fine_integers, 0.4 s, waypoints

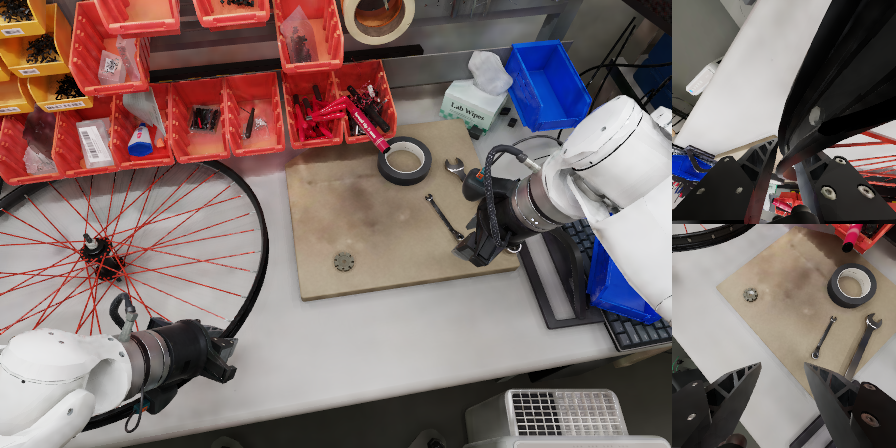R 579 -215 157, 20 28 -94, 82 -58 0, 50. L 462 158 92, 39 -41 -83, 55 82 -15, 12. Camera 270 6 771, 49 -2 -87, -4 -100 0
57857,-21505,15747,-26175,-13517,-4629,4961,46217,15783,9191,6918,25041,-4156,1214

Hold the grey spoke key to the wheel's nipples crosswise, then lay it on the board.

57859,-21503,15747,-26177,-13515,-4632,4958,48835,19952,9008,7502,24932,-4135,0
